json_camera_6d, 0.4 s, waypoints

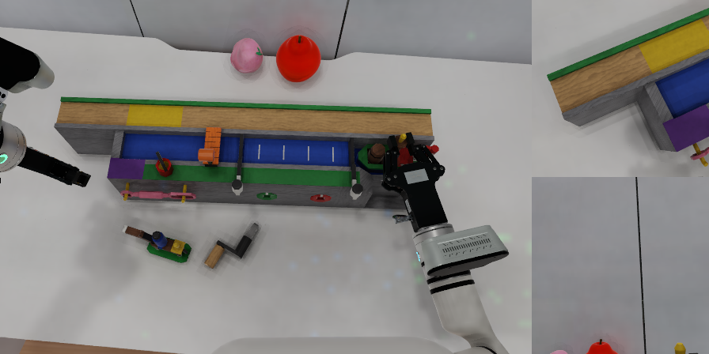R 205 -51 696, -21 -91 36, 98 -19 8, 20. L -281 -7 651, 9 18 98, 91 38 -15, 40. Camera 771, 0 -38 -93
{"right": {"position": [0.205, -0.051, 0.696], "rotation": [0.001, -0.372, -0.928, 0.978, -0.192, 0.078], "gripper": 0.020}, "left": {"position": [-0.281, -0.007, 0.651], "rotation": [0.399, -0.907, 0.133, 0.913, 0.379, -0.153], "gripper": 0.040}}

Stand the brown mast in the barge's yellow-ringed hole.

{"right": {"position": [0.204, -0.051, 0.700], "rotation": [0.000, -0.372, -0.928, 0.978, -0.193, 0.077], "gripper": 0.009}, "left": {"position": [-0.281, -0.007, 0.651], "rotation": [0.398, -0.908, 0.133, 0.913, 0.378, -0.153], "gripper": 0.040}}
